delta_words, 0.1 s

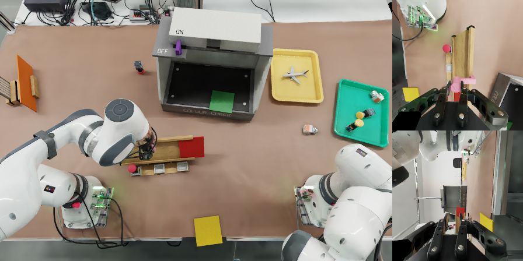R 137 901 -179, 0 0 100, 4 100 0, 30. L -188 834 238, 1 100 -1, -9 1 100, 26. Camera 1042, -1 94 35, 100 1 0

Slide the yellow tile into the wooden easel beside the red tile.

R left 24 down 50 near 17 tipaway 1 ccw 12 tipleft 1 open 1 L down 11 tipaway 0 close 26
